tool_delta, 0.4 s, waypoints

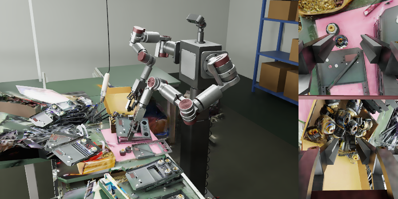R -132 749 1889, -43 88 -20, -67 -46 -58, 34. L -116 796 1544, -38 92 -11, -13 7 99, 48. Camera 880, 0 34 94, 100 0 0

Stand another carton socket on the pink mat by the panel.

R520529496497528540466 L503525477498525534502
